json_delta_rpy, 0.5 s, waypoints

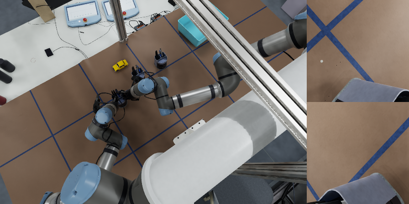R 510 245 131, 33 38 -87, -63 -59 -50, 13. L 510 310 134, 39 -32 -87, 59 -63 50, 11. Camera 61 329 1361, 25 -17 -95, -56 -83 0

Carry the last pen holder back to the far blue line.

{"right": {"position": {"x": 40.0, "y": 5.8, "z": 1.8}, "rotation": {"roll": 0.0, "pitch": 0.0, "yaw": 0.5}, "grip": 0.00}, "left": {"position": {"x": 38.8, "y": 7.0, "z": 0.8}, "rotation": {"roll": 0.0, "pitch": 0.0, "yaw": 0.5}, "grip": 0.01}}
